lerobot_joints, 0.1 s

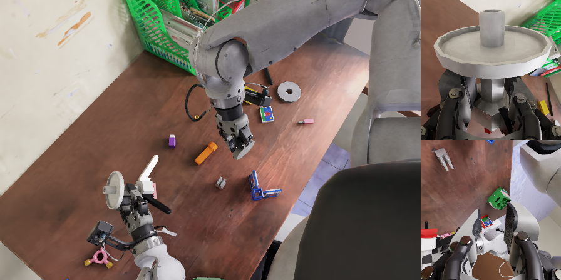R joints 64 -24 -69 -117 -149 36 -71, 239 -248 254, -37 38 -85, -81 31 49, 27. L joints 28 -68 13 -81 -22 -1 35, 490 -75 146, 73 -68 -13, -40 -56 73, 28. Camera 229 -14 903, 12 -34 -93, -94 -34 0
{"right_j1.pos": 64.5, "right_j2.pos": -24.1, "right_j3.pos": -68.8, "right_j4.pos": -117.2, "right_j5.pos": -148.9, "right_j6.pos": 36.3, "right_j7.pos": -71.0, "right_grip.pos": 22, "left_j1.pos": 27.8, "left_j2.pos": -68.3, "left_j3.pos": 12.8, "left_j4.pos": -80.6, "left_j5.pos": -22.2, "left_j6.pos": -0.8, "left_j7.pos": 35.3, "left_grip.pos": 23}

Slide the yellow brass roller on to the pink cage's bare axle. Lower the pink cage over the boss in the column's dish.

{"right_j1.pos": 64.5, "right_j2.pos": -24.1, "right_j3.pos": -68.8, "right_j4.pos": -117.2, "right_j5.pos": -148.9, "right_j6.pos": 36.3, "right_j7.pos": -71.0, "right_grip.pos": 22, "left_j1.pos": 28.2, "left_j2.pos": -72.2, "left_j3.pos": 14.2, "left_j4.pos": -78.1, "left_j5.pos": -17.9, "left_j6.pos": 6.6, "left_j7.pos": 41.3, "left_grip.pos": 0}
